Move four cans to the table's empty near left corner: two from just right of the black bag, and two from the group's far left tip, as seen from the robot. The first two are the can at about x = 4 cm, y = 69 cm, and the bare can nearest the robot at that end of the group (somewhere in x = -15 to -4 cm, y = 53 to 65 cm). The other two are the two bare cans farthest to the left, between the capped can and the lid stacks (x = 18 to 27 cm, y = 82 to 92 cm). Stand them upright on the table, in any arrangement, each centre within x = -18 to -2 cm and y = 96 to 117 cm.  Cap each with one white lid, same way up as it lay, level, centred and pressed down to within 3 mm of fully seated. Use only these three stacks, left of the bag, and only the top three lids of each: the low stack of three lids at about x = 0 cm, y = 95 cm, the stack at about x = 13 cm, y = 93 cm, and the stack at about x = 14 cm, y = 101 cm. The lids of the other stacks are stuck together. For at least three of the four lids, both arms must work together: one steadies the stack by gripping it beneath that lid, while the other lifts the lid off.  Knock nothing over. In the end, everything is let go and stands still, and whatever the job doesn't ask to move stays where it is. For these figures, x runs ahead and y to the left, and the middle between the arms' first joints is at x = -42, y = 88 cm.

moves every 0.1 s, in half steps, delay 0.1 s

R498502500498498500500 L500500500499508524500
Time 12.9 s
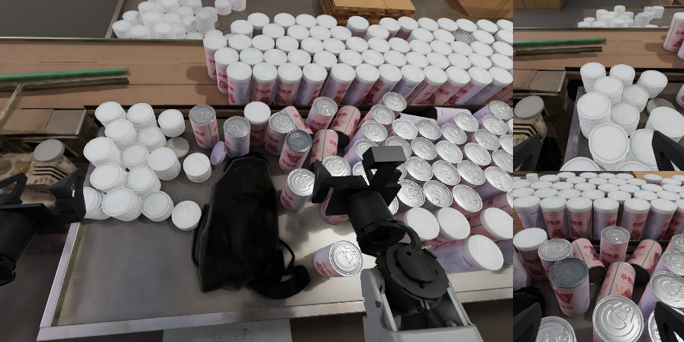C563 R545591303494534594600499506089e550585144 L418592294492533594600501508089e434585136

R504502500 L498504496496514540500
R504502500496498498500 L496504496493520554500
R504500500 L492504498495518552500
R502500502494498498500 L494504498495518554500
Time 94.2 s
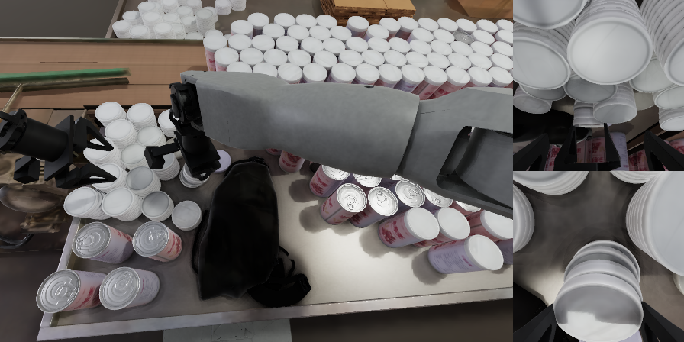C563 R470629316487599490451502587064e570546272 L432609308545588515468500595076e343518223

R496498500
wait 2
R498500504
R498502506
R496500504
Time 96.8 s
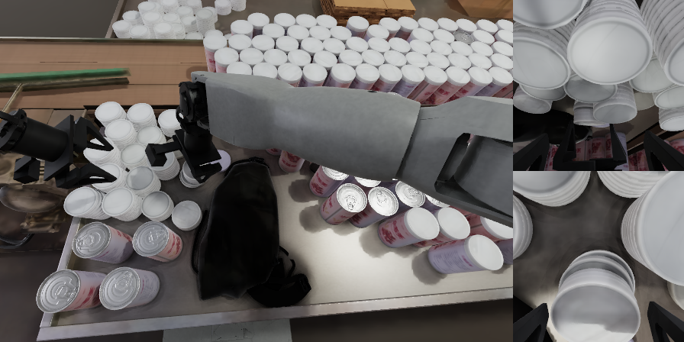C563 R469630316477596486450501586079e571548270 L432609308545588515468500595076e343518223

R506510498493500512500
R510512499495502512500
R510518497496502508500
R508522496
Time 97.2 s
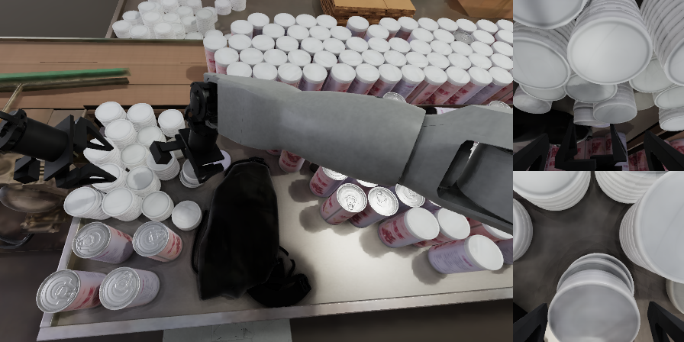C563 R469630316470594483449499586079e572550268 L432609308545588515468500595076e343518223

R506514498
R500506496
hold
hold
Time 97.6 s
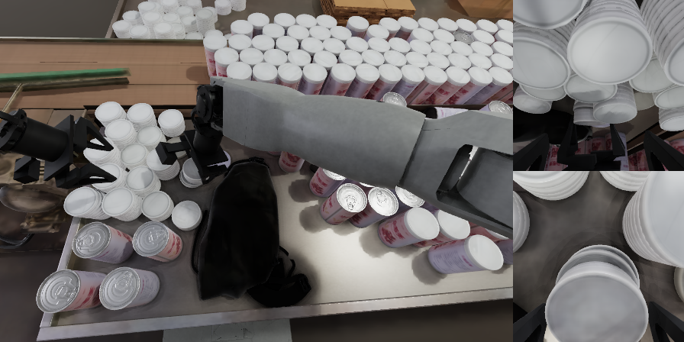C563 R470633317469593482450500587079e573551268 L432609308545588515468500595076e343518223

hold
hold
R500504498
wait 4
R500500500500500500495
R502500500500500500495
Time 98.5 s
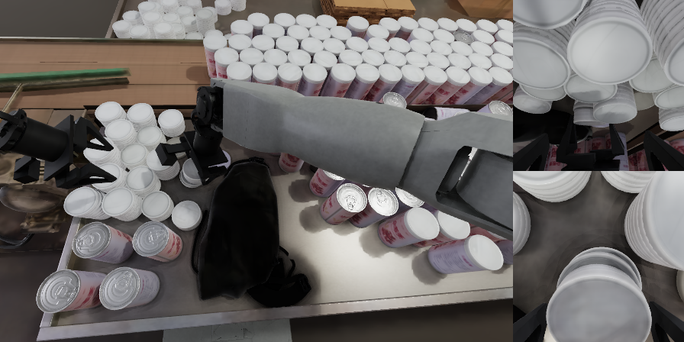C563 R470633316469593482450500587078e573551267 L432609308545588515468500595076e343518223

R500500500500500500494
R500500500500500500494
R500498500500500500494
R502500500500500500494
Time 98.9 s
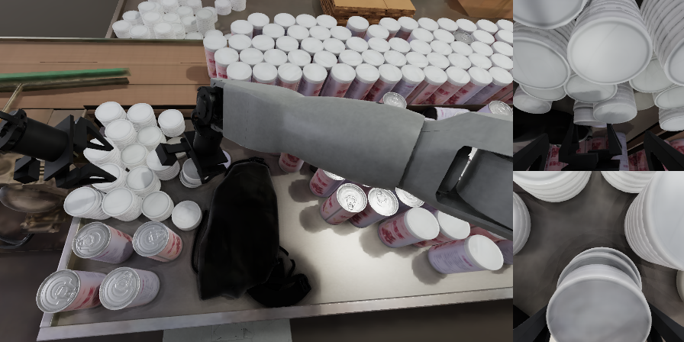C563 R470633316469593482450500587068e573551267 L432609308545588515468500595076e343518223

R500500500500500500494
R500500500500500500494
R500500500500500500494
R500500500500500500495
